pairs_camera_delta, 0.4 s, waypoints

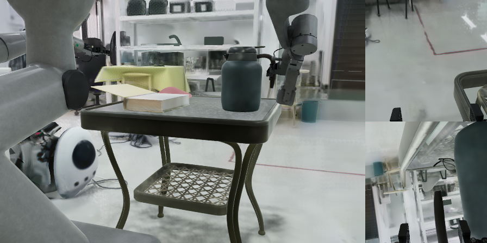R 312 -143 1037, 6 27 96, -99 -12 10, 50. L -353 -296 1431, 47 7 88, 88 5 -47, 70. Camera 500, 0 -98 -18

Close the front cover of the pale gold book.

R: position x=-10 y=+4 z=-5 rotation rx=+1.3 ry=+2.6 rz=+9.4 grip=+6
